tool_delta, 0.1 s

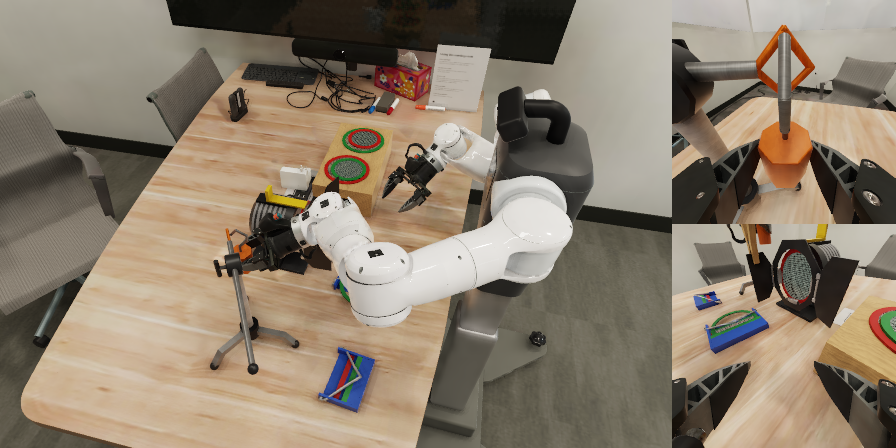R 178 943 1016, -68 57 -46, -52 6 85, 82. L -228 822 694, -90 41 -10, -10 1 99, 48. Camera 1042, 0 71 70, 100 0 0

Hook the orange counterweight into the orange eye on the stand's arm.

L494498515501499500477
